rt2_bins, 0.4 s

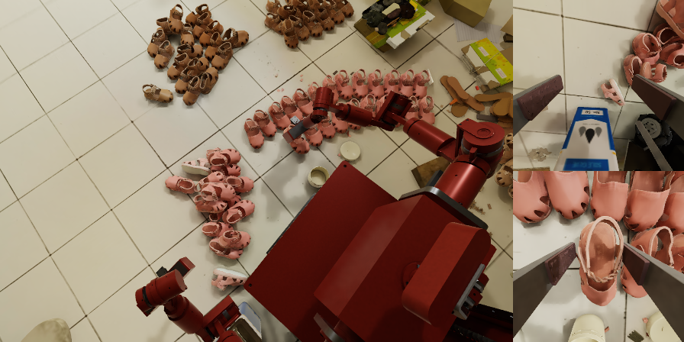R 466 -318 88, 25 -5 -97, -20 -98 0, 58. L 404 402 235, 3 -1 -100, -3 -100 1, 94. Camera 285 150 1192, 17 -20 -97, -76 -65 0

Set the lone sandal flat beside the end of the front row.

0 129 128 112 128 128 128 193 128 128 128 128 128 128 0
